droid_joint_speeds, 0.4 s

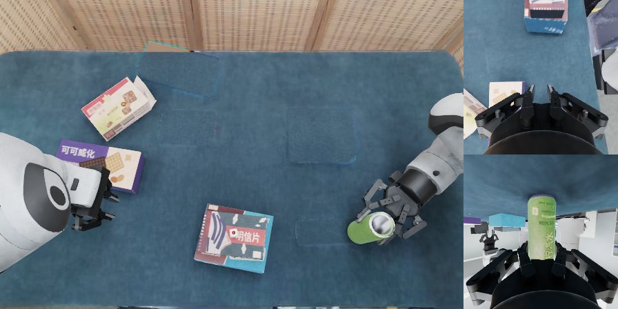R joints -40 42 16 -111 13 75 -29, 319 -294 99, -72 67 -18, -67 -74 -3, 53. L joints 17 -17 -3 -168 -26 144 84, 303 293 105, -1 -26 -97, -100 5 0, 30. Camera 177 0 861, 35 4 -94, 11 -99 0

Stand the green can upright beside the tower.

[-0.01, -0.01, 0.01, -0.01, 0.00, 0.01, 0.01, 0.84, 0.00, 0.00, 0.00, 0.00, 0.00, 0.00, 0.00, 0.65]
